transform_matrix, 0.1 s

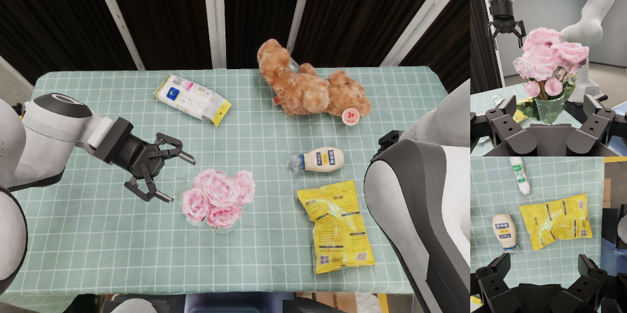R 332 -259 318, 0 0 -100, -100 2 0, 85. L 329 132 259, -39 -92 -7, -92 40 -6, 85. Camera 157 4 858, 36 3 -93, 7 -100 0
right matrix: -0.018 -1.000 -0.001 0.332 -1.000 0.018 -0.004 -0.259 0.004 0.001 -1.000 0.318; gripper: 0.085
left matrix: -0.084 -0.915 -0.394 0.329 -0.037 0.398 -0.917 0.132 0.996 -0.063 -0.068 0.259; gripper: 0.085

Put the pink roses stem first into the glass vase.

left matrix: -0.085 -0.913 -0.400 0.340 -0.034 0.404 -0.914 0.156 0.996 -0.064 -0.065 0.261
